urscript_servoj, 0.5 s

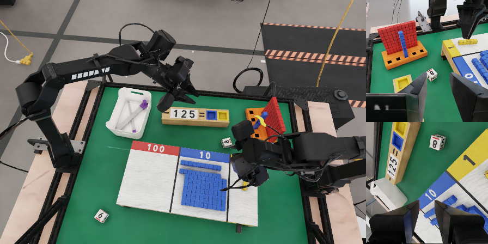R joints 5 78 63 -47 21 -36, 40 -131 182, 34 48 -81, -72 -42 -55, 23. L joints 37 103 89 -29 45 34, 181 11 247, -26 -83 -49, -95 30 0, 25. Camera -198 21 824, 45 3 -89, 9 -100 2
servoj([0.0807, 1.3570, 1.1051, -0.8161, 0.3687, -0.6326]) # right
rq_move(181) # right
servoj([0.6386, 1.8020, 1.5465, -0.5131, 0.7768, 0.5964]) # left
rq_move(175) # left

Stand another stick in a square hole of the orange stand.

servoj([0.0434, 1.2908, 0.8147, -0.4129, 0.1361, -0.1518]) # right
rq_move(171) # left
